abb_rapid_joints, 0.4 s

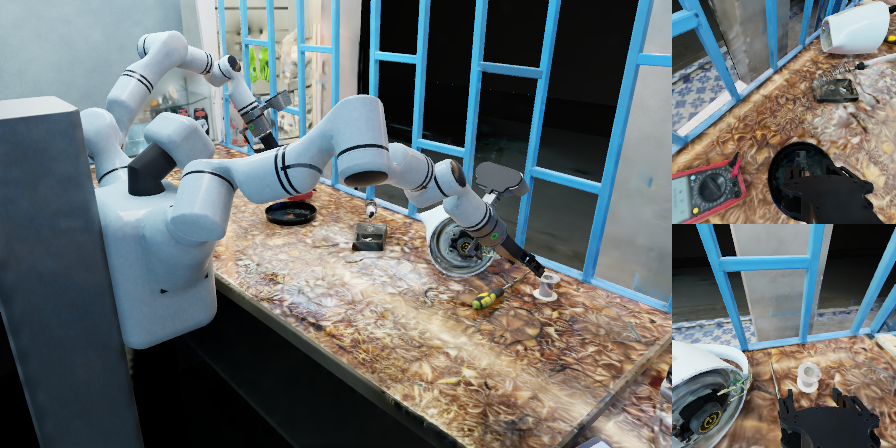R joints 53 35 -159 -78 -97 -21 225, 552 -455 85, 74 -12 -66, -15 -99 0, 61. L joints 69 49 53 59 156 -62 77, 480 221 117, 33 -38 -86, -77 -64 0, 38. Camera -335 -907 559, 60 70 -39, 76 -66 0
T_ROB_R: MoveAbsJ [53.4,35.3,-159.2,-78.3,-96.5,-20.6,224.5], vmax, fine, tool0;
T_ROB_R: g_MoveTo 60.8;
T_ROB_L: MoveAbsJ [68.9,49.0,52.6,59.3,155.6,-61.9,77.1], vmax, fine, tool0;
T_ROB_L: g_MoveTo 38.2;

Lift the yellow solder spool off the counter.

T_ROB_R: MoveAbsJ [52.7,38.2,-156.9,-75.3,-100.4,-22.3,227.2], vmax, fine, tool0;
T_ROB_R: g_MoveTo 62.0;
T_ROB_L: g_MoveTo 39.1;
